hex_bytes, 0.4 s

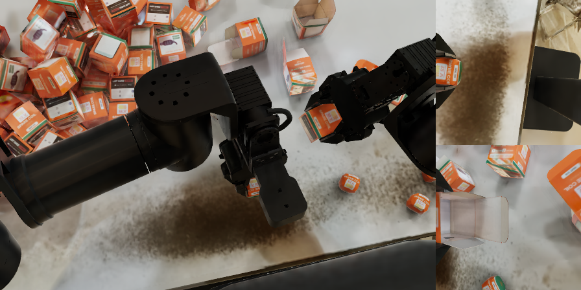R 170 717 245, -38 92 -4, 42 14 -90, 47. L 58 727 146, 9 97 -24, -94 0 -34, 28. Camera 828, 0 96 28, 100 0 0

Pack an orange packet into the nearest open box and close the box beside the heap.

7127FC8259448644A0F7981583A7248197E3835FFF
